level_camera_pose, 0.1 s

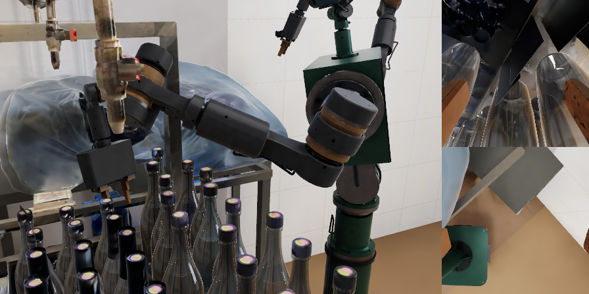R 237 157 1643, -36 93 10, 32 2 95, 72. L -259 465 958, 20 97 -15, 58 0 81, 51. Base. Head 34 40. Camera 606, 0 31 95, 100 0 0
R559539661464593510532502595072 L435616489520597485558500581051 B500500500 E500500

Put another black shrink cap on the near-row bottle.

L436618490520597486558500581051 E499500
